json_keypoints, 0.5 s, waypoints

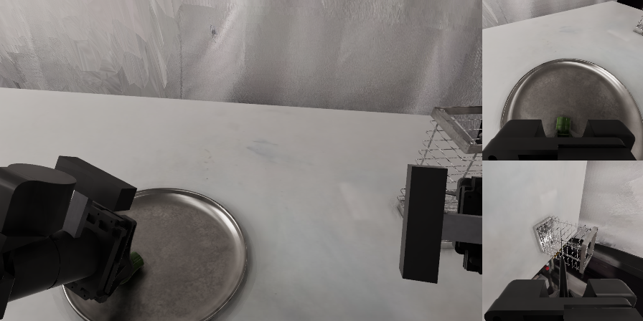R 245 -306 223, 79 -34 -52, 56 2 83, 14. L 293 144 22, 70 -41 -59, -50 -86 0, 17. Camera -9 16 464, 78 -5 -62, 0 -100 8
{"right": {"points": [150.4, -265.6, 285.6, 235.0, -306.5, 209.1, 254.2, -305.8, 237.7]}, "left": {"points": [209.3, 193.3, 93.0, 283.6, 128.3, 22.3, 302.3, 160.4, 22.2]}}

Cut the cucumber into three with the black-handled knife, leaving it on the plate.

{"right": {"points": [153.1, -225.7, 278.9, 232.6, -245.8, 190.6, 245.6, -249.0, 205.4]}, "left": {"points": [209.2, 193.1, 93.1, 284.6, 130.0, 22.2, 301.2, 158.7, 22.1]}}
